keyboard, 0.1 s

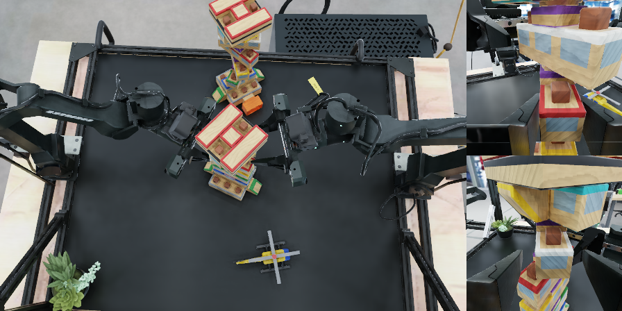R 40 717 227, -97 14 -17, -17 1 98, 56. L -28 766 230, 89 14 -43, -44 0 -90, 31. Camera 959, 0 96 28, 100 0 0

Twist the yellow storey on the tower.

R> d3 r1 w1 L> x31
